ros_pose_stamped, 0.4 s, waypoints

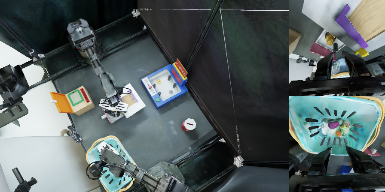R -152 -223 149, 0 -2 -100, -24 97 -2, 46. L -62 -14 82, -14 -18 -97, 74 -67 2, 28. Camera -33 -301 1193, 15 26 -95, 86 -50 0
right_pose: {position: {x: -0.1518, y: -0.2228, z: 0.1487}, orientation: {x: 0.119, y: -0.993, z: 0.011, w: 0.002}}
right_gripper: {position: 0.0464}
left_pose: {position: {x: -0.0618, y: -0.0144, z: 0.0823}, orientation: {x: 0.908, y: 0.402, z: -0.103, w: 0.055}}
left_gripper: {position: 0.0281}

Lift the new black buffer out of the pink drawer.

right_pose: {position: {x: -0.1042, y: -0.1870, z: 0.1692}, orientation: {x: 0.100, y: -0.995, z: 0.000, w: 0.012}}
right_gripper: {position: 0.0472}
left_pose: {position: {x: -0.0650, y: -0.0084, z: 0.0665}, orientation: {x: 0.911, y: 0.399, z: -0.096, w: 0.042}}
left_gripper: {position: 0.0279}
